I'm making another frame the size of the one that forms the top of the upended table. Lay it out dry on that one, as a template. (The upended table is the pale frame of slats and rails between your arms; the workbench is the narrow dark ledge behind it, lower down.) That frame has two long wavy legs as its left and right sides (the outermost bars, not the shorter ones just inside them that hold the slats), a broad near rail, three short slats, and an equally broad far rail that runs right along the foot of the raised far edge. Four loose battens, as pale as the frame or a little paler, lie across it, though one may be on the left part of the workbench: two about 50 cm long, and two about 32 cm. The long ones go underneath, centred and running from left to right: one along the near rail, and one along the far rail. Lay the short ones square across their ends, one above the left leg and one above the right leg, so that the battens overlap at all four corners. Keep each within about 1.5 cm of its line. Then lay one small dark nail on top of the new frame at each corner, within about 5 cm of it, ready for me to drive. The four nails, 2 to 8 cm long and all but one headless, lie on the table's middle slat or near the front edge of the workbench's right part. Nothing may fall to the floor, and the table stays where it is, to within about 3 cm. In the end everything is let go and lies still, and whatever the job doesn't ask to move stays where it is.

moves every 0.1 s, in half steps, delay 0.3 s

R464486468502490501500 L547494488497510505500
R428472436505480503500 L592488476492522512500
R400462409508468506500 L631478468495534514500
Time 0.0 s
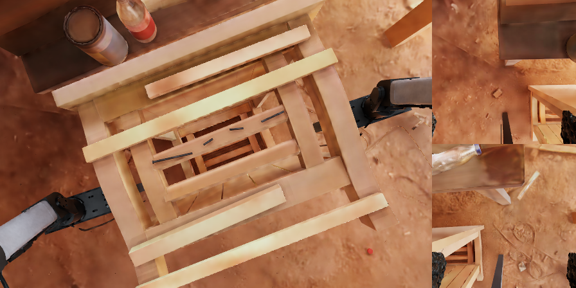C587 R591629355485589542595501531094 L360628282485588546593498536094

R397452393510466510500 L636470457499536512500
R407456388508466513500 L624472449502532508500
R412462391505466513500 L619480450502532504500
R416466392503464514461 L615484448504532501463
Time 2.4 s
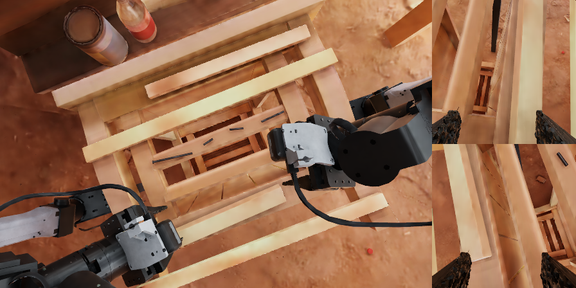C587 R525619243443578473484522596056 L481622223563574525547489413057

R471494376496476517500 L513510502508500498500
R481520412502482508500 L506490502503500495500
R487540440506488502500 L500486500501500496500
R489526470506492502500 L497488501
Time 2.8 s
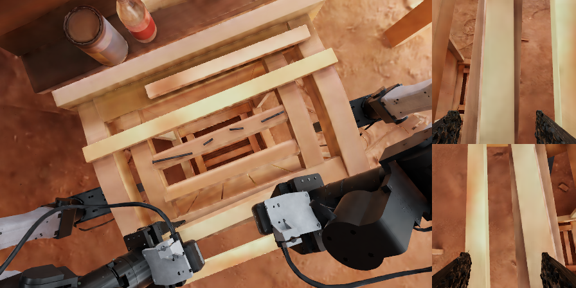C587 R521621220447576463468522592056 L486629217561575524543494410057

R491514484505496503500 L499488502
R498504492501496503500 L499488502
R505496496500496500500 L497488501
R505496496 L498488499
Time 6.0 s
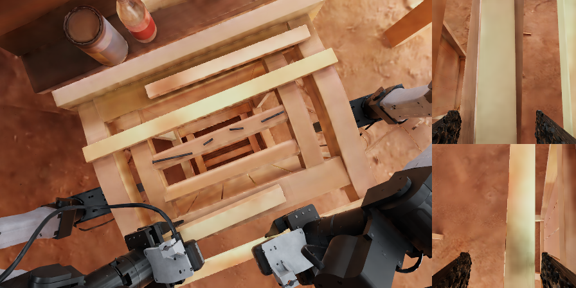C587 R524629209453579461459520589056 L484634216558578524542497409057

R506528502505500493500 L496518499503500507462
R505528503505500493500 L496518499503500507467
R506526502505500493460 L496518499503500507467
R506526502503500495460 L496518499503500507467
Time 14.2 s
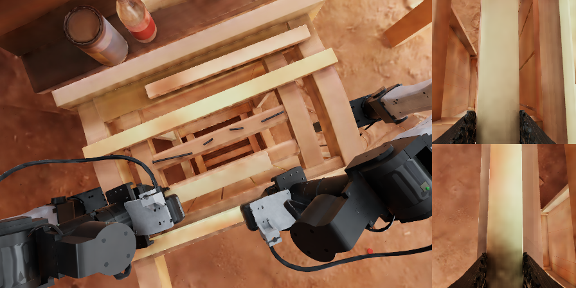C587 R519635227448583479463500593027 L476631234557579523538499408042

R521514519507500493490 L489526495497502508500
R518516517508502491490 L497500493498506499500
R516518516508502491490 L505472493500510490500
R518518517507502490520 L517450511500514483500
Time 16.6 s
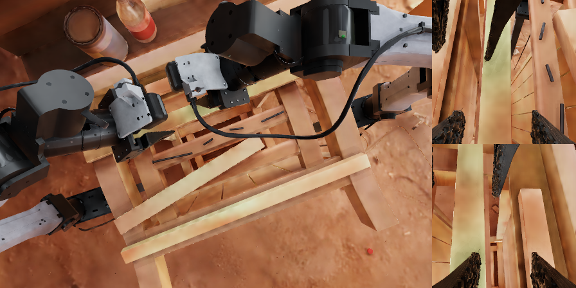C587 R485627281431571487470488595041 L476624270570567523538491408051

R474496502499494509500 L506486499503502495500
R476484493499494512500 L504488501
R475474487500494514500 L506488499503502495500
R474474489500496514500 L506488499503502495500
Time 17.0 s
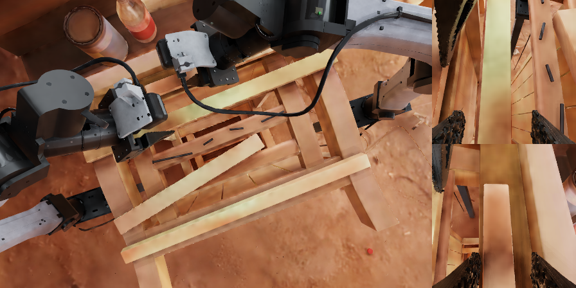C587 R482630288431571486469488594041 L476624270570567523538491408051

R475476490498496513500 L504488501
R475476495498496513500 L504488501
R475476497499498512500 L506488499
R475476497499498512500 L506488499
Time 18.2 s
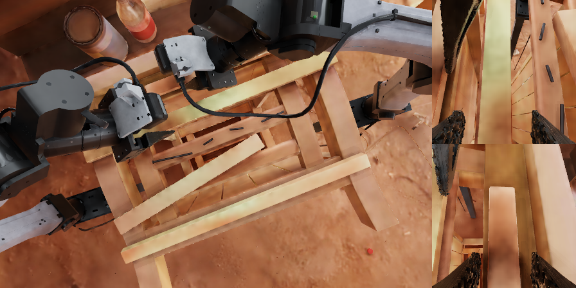C587 R481631287431571485467488594041 L476624270570567523538491408051

R484476499499498512500 L506488499
R484476499499498512500 L504488501
R484476499499498512500 L504488501
R484476499499498512500 L506488499
R484476499499498512500 L506488499
R487478498499498509500 L506488499
R490482500500500507500 L506488499
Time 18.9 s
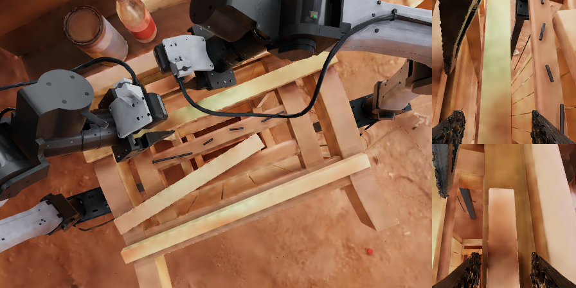C587 R480630287430570484467488594041 L476624270570567523538491408051

R493488500 L504488501
R494492501 L504488501
R497494501 L504490498
R497496501 L504492498
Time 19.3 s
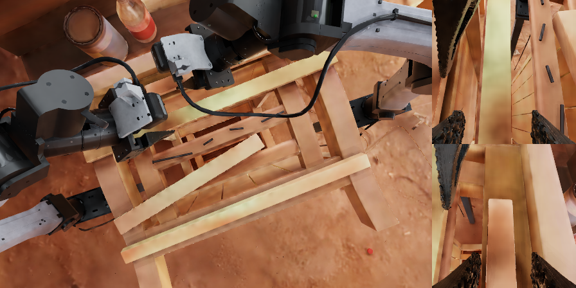C587 R479628287428568484467487593041 L476624270571567523538491408051

R497496501 L504492498
R497496501 L502492497
R497496501 L502492497
R497496501 L502492497
R497496501 L502492497
R497496501 L502492497
R497496501 L502492497
R497496501 L502492497
L502494497
L501494498
L501496498
L499496497
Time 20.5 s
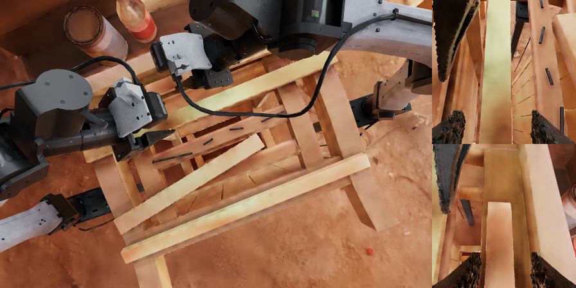C587 R478628287427567484467487593041 L476623270571566523538491408051

L499498497
hold
R504522501502498494500
R509546501503496488500
R512558501503496485500
R514572500504496481500
R514570500501498481500
R514560500501498484500
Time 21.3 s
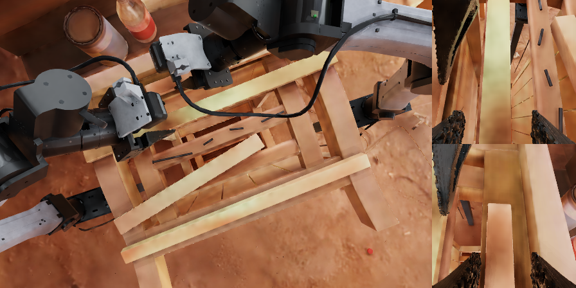C587 R478628287428567484466486593041 L476623270572566523538491408051

R512548501502498487500
R512538501501498488500
R509532501501498491460
R509530501501498491460
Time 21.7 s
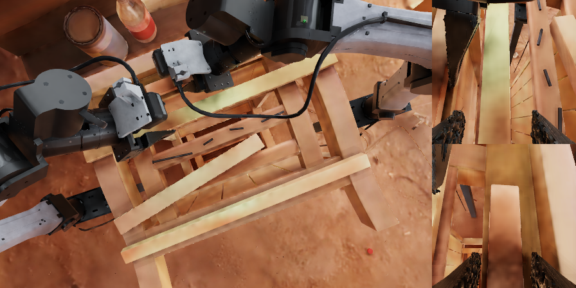C587 R479634287432571483465488593041 L476622270572566523538491408051

R510532500501498491470
R510532500501498491470
R510532500501498491470
R527518499501498481490
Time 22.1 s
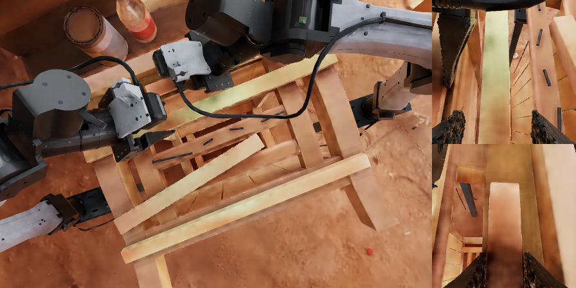C587 R479635287432571483465488593031 L476622270572566523537491408051

R543504498499498470490
R530466499501500477490
R517432500502500489490
R518446502
R525478503503500492490
R523504501501500491490
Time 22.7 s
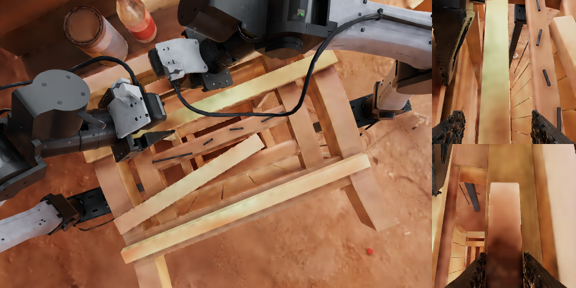C587 R479630286435574483464490593030 L476622270572566523537491408051

R511500502502500497490
R506494502
R506494502
R506494502
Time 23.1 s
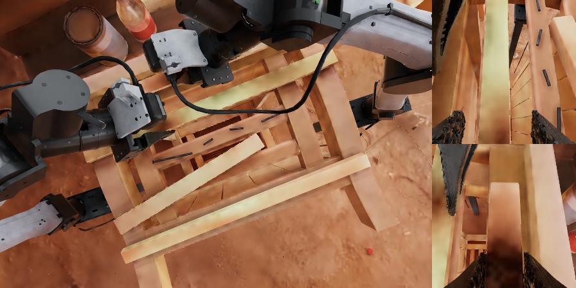C587 R479624286434573483464489593030 L476622270572566523537491408051

R506494502
R506494502
R507494505
R506496502
R506496502
R506494502
R506494502
R506494502
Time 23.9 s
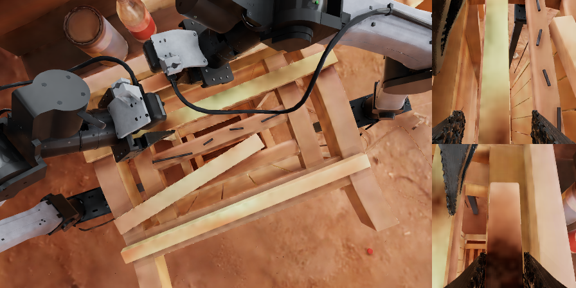C587 R479624286434574483464489592030 L476622270572566523537491408051

R506494502
R506494502
R529474515497506498490
R551452528495512494490
R577428540494526498490
R594422547492540502490
R600448537487550498490 L492526504495498507500
R604446525484554506490 L486550510492498512500
R607452525483558508490 L484562506491498513500
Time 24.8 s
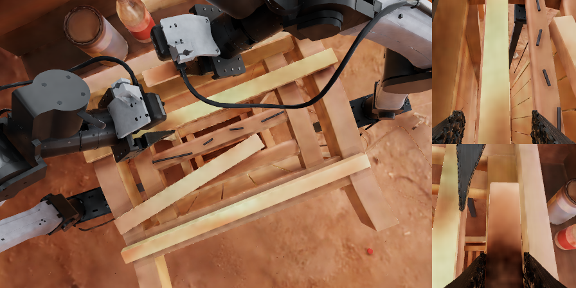C587 R484616288432572486468488594030 L476622270572566523537491408051

R603460527482560509490 L486562503491498513500
R601472530481562506490 L489546502493498510500
R606488534481564499490 L489532505494498508500
R606490534480564501490 L491520506497498505500
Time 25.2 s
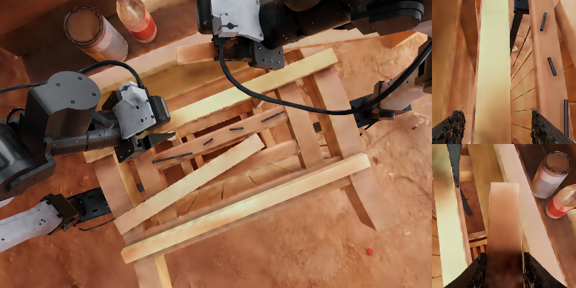C587 R500609292431572498490493599030 L476629269569570520537490408051

R610492534482564502490 L493514507
R612490535483564503490 L493514507498496503460
R612488535485566504490 L493512507498496503460
R613482536485566507490 L493514507498498503467
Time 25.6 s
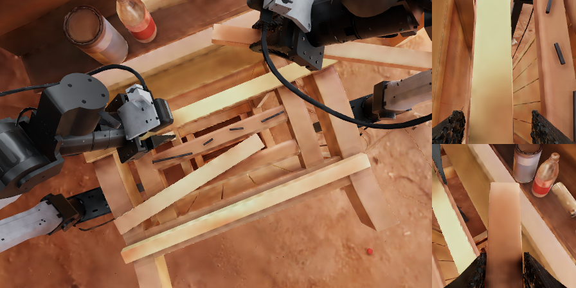C587 R513606294431571512517500599030 L475632268567572518537489408051

R615480538486566510490 L492512504498498503469
R611474532488560514490 L492512504498498503469
R603468527490552518490 L492514504498498503469
R577472521493538514490 L492514504
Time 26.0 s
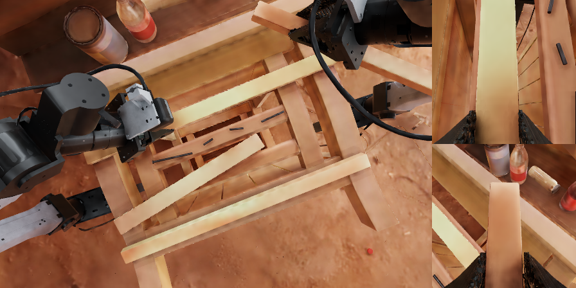C587 R527602297434570526543507590030 L475632269567572519537489408031

R553484522496528509490 L492512504
R524498511496514502490 L488500499499498509490
R504510498497504498490 L483486493501496516490
R502508497 L483464496506496516490
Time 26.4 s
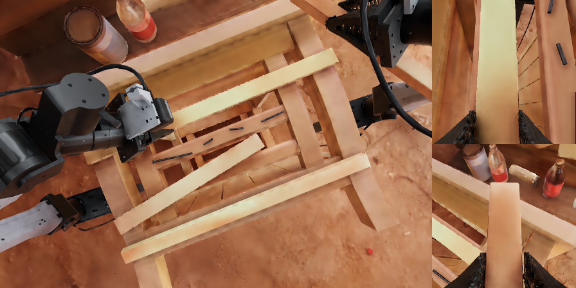C587 R538598298435568536558514580030 L475632269567572519537489408031

R504508498 L484446501510496514490
R504508501 L497436508513496506490
R504508501 L502434511515498503490
R503508502 L502458511511498502490
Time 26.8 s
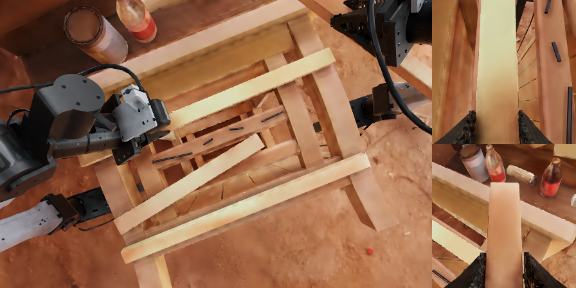C587 R539598298436568536559514579030 L474628268565573521538492408031

R503508502 L500482510507498505490
R503508502 L499494512503496502490
R503506502 L502488511504498498490
R503508502 L504484512505498496490
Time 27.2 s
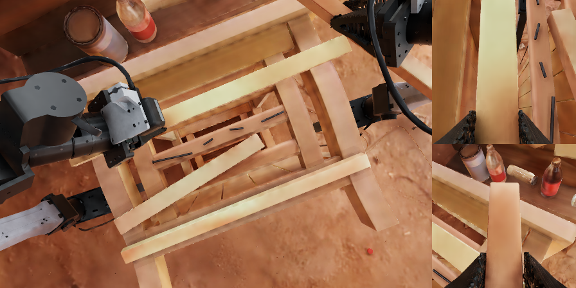C587 R539598298436568536559514579030 L474618268566571525538497408031

R503508502 L504484512505498496490
R503508502 L505486511505498496490
R503506502 L505486511505498496490
R503508502 L504484512505498496490
R503508502 L504486512505498496490
R503508502 L504486512505498496490
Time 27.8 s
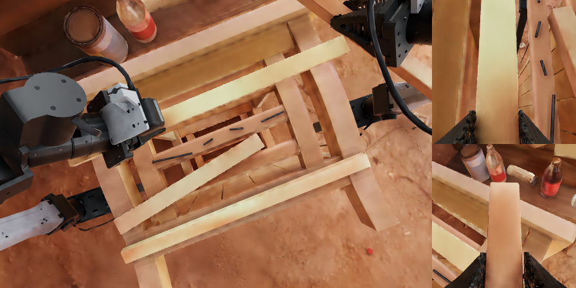C587 R539598298436568536559514579030 L474618268565571525538498408031

R503508502 L504486512505498496490
R503506502 L505486511505498496490
R503506502 L504486512505498496490
R503508502 L505486511505498496490
R503506502 L505486511
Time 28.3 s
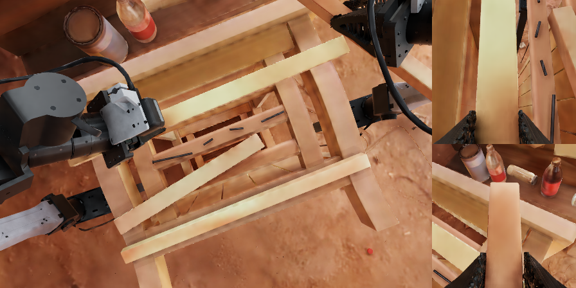C587 R539598298436568536559515579030 L474618268565571525538498408031

R503506502 L505486511505498496490
R503506502 L498500557505500493490
R503506502 L489514601506502492490
R503506502 L483524624507500490490
R503506502 L485530618507498493490
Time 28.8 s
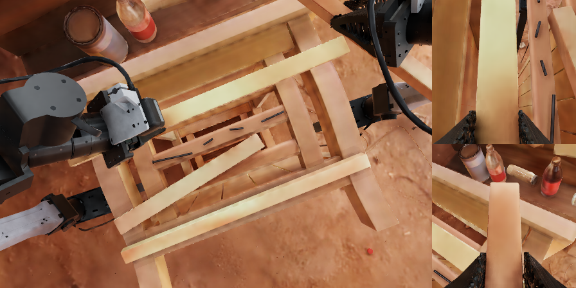C587 R539598298436568536560515579030 L474618268566571525538498407031

R503506502 L497522568511504491490
R502504501 L503514531512508489490
R502504501 L507526512509506494490
R502504501 L501528506508504498490
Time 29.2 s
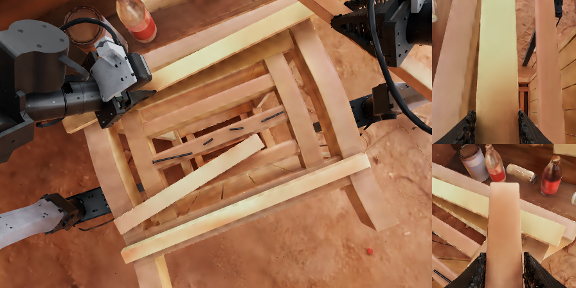C587 R539598298436568536560515578030 L469622286565569530543500410031

R501504503 L498508503509502497490
R501504503 L498494503509500494490
R501504503 L498494496505500496490
L499502487499502497490
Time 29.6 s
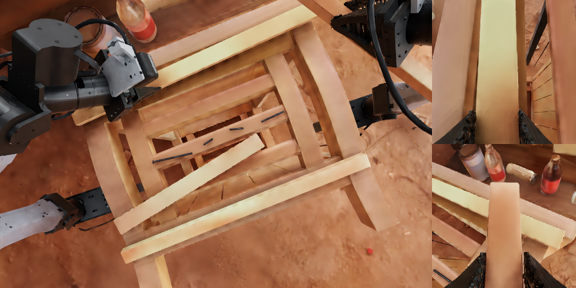C587 R539598298436568536560515578030 L469629288565570529540500408031

L496504488
L497502491
L497498493
L497496493
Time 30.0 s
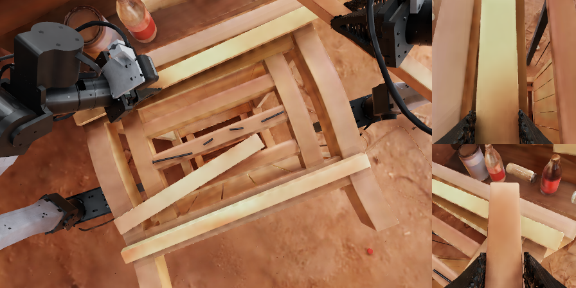C587 R539598298436568536560515578030 L469630288566570529540501408031

R502496501 L496496495
R502496501 L496494495
R502496501 L497494493
R503496502 L499494494
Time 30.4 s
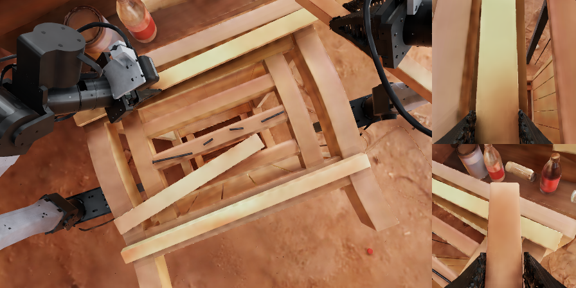C587 R539599298437569536561515578030 L469631287565570529540501408031

R502496501 L499494494
R502496501 L499496494
R502496501 L499496494
R502496501 L499496494
R502496501 L499494494
R502496501 L499494494
R502496501 L495504497502500501490
L491516499503500507490
L491520499500500507490
L490520500501500506490
L491516499
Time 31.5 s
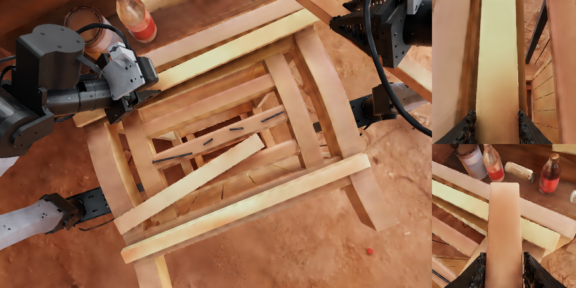C587 R539599298437569536561514578030 L469631287565570529540501408031

L491520499498500506490
L493518500497498505490
L493516500497498505490
L496516499
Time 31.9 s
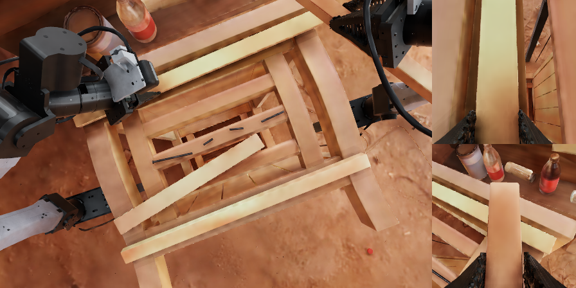C587 R539599298437569536561514578030 L468633287565571529539502408031

L497514498495498504490
L497514498495498504514
L494514498495498504511
L494514498495498504510
L494518505497496505500
L492518504497496505500
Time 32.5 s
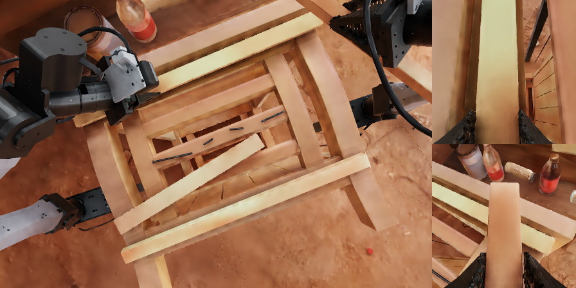C587 R539599298437569536561514578030 L468633286565571528538501408036

L494518505497496505500
L495486511503492502500
L498454518508488498500
L516446509506484502510
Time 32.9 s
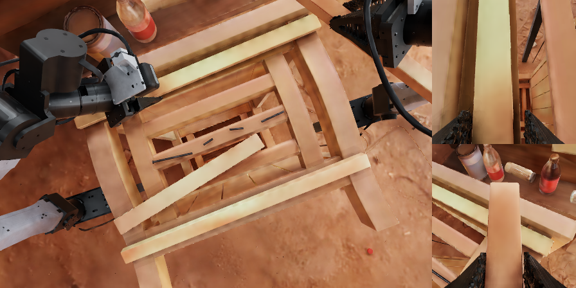C587 R539599298437569536561514578030 L469633285566570527537501407041

L531452497499480504510
L562480463492482509506
L580508441483482515500
L590522428479476512500
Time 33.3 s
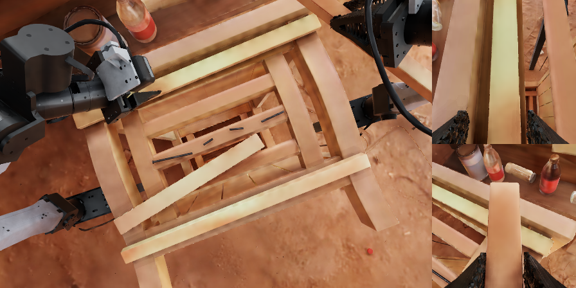C587 R539599298437569536561515578030 L470623287568565534540506409048

L590520428480470511500
L588520432481464506500
L589518437482460505500
L583524443483462503500
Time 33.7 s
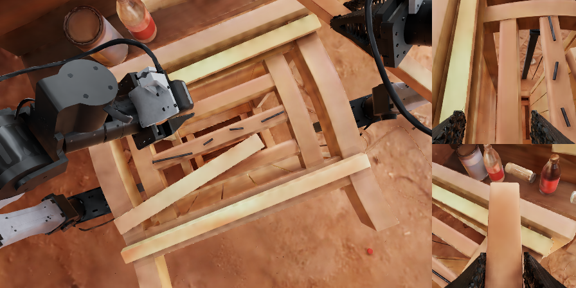C587 R539599298437568536561515578030 L487617274569564533539504408050

L579528448485464504500
L549562468487470515500
L525588485487474525500
L499584504492478526500
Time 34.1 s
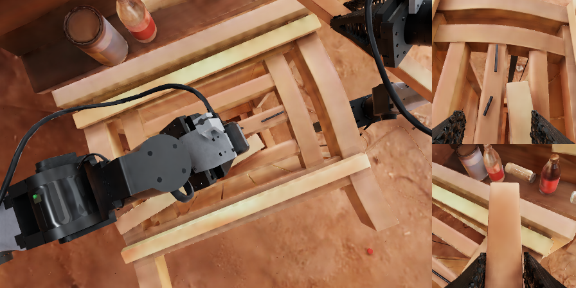C587 R539599298437568536561515578030 L505615259569564534546497411050

L490566510494482523500
L490542508497488515500
L495528504499494512500
L495528504499496512500
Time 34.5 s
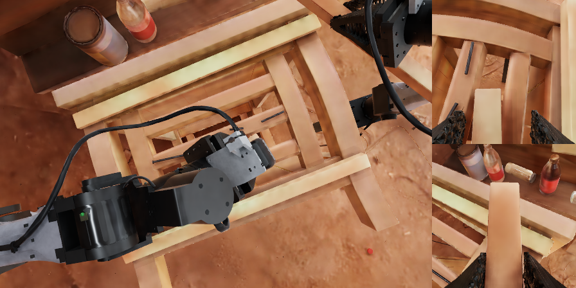C587 R539599298437568536561515578030 L512619255566567535552494415050

L495530504499496512500
L495530504499496512500
L495530504499494512500
L495530504499496512500
L495530504499496512500
L495530504499496512500
L495530504499496512500
L495530504499494512500
L495530504499496512500
L495528504499496512500
L495528504499496512500
L495528504499496512500
R498508503495518511490 L485558514496492519500
R497514508490538522490 L476588525495490528500
R495534507487548523490 L475600522493490532500
R493542507488552521490 L477596513494492530500
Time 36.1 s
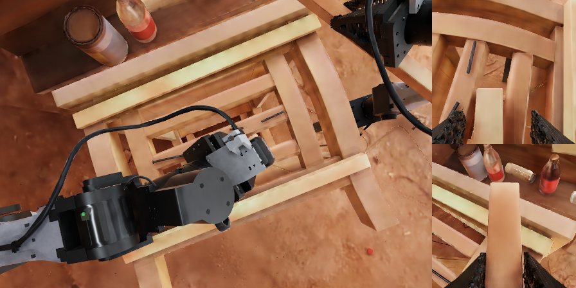C587 R539598298437568537561515578030 L511620255565567536553493416050

R493554510491554516490 L478574514496494524500
R500560510493554510490 L478562514496494519500
R499566509499550504490 L483542515498494513500
R497570508504546498490 L485532514499494512500
